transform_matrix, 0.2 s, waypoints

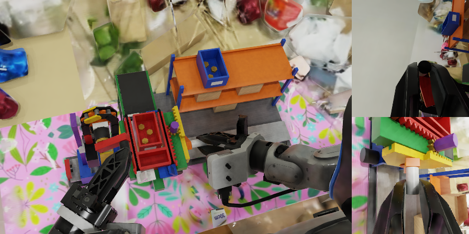R 249 13 84, 60 57 -56, 71 -5 71, 13. L 209 157 211, 66 -74 13, -1 -18 -98, 12. Camera 20 194 715, 40 -21 -89, -28 -95 10
right matrix: -0.379 0.707 0.597 0.249 0.817 -0.046 0.574 0.013 0.434 0.705 -0.561 0.084; gripper: 0.013
left matrix: -0.747 -0.008 0.665 0.209 -0.652 -0.183 -0.736 0.157 0.127 -0.983 0.131 0.211; gripper: 0.012

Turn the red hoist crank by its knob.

right matrix: -0.375 0.707 0.599 0.268 0.820 -0.048 0.570 0.012 0.432 0.705 -0.562 0.090; gripper: 0.007
left matrix: -0.743 -0.005 0.669 0.209 -0.658 -0.181 -0.731 0.157 0.125 -0.983 0.131 0.211; gripper: 0.008
